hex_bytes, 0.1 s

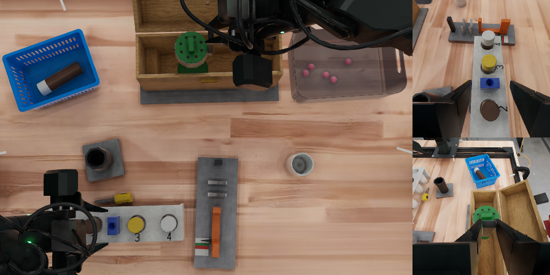R 9 652 224, -73 68 -2, -3 0 100, 16. L -175 744 -69, 67 74 2, 3 0 -100, 49. Camera 858, 0 99 11, 100 0 0

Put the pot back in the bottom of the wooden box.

7CE7FE8327E57F7803FFF80080080080080080061E
